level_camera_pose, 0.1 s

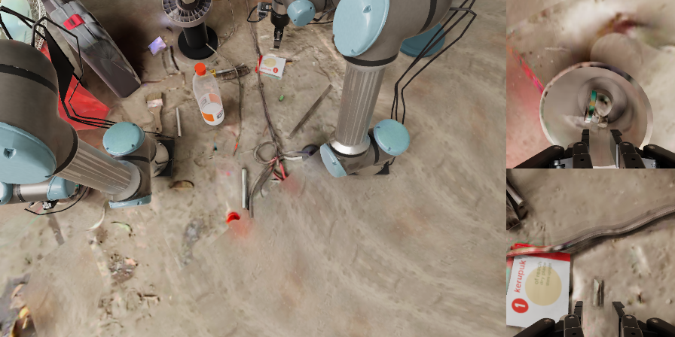R 112 938 802, 0 100 0, 12 0 99, 35. L -704 969 179, -19 96 18, 23 23 -95, 26. Camera 991, 1 97 26, 100 -1 0
R528734451500600500512500599035 L324742295481596518523523405026

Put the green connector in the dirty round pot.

R528735450500600500512500599035 L324741295480596519522523405027
